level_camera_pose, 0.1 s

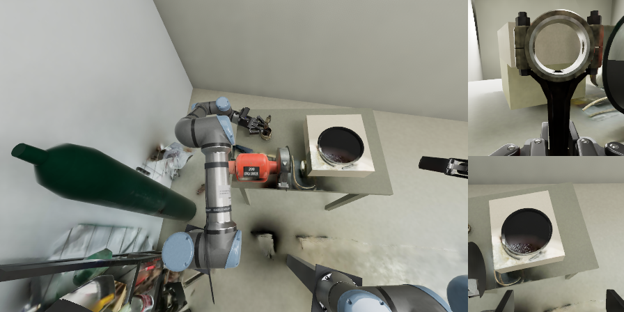R 419 455 148, 13 88 45, 96 0 -27, 87. L 66 972 591, 89 10 -45, -45 0 -89, 21. Camera 1060, -12 91 40, 99 13 0
R605614287513588545596500473087 L516743398589510455455500411021

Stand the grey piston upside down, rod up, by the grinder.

L516744398590507456456500410000
